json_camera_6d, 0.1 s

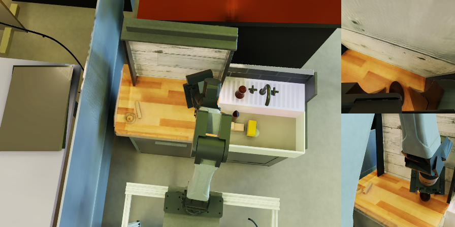R 105 -70 1373, -19 -48 86, 96 -28 6, 63. Camera 1418, 0 -27 -96
{"arm": {"position": [0.105, -0.070, 1.373], "rotation": [-0.208, -0.834, -0.511, 0.959, -0.277, 0.061], "gripper": 0.063}}

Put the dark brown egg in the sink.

{"arm": {"position": [0.104, -0.063, 1.381], "rotation": [-0.207, -0.844, -0.495, 0.959, -0.276, 0.070], "gripper": 0.063}}
